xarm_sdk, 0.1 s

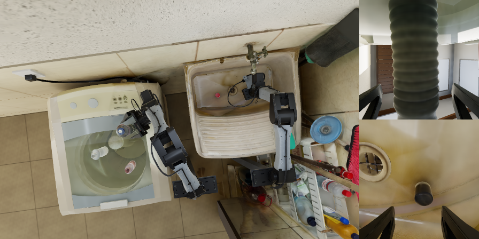R 446 -222 -108, 14 -2 -99, 25 -97 6, 57. L 316 467 192, -37 85 -38, -91 -41 -3, 85. Camera 287 228 1379, 4 -1 -100, -14 -99 0
right.set_servo_cartesian([446.1, -222.1, -108.3, 176.6, -7.5, 15.2])
right.set_gripper_position(496)
left.set_servo_cartesian([316.3, 466.8, 191.6, -174.9, 67.5, -61.1])
left.set_gripper_position(740)

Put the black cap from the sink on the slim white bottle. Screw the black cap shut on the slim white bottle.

right.set_gripper_position(500)
left.set_servo_cartesian([315.8, 467.7, 198.4, -175.5, 68.7, -62.1])
left.set_gripper_position(842)
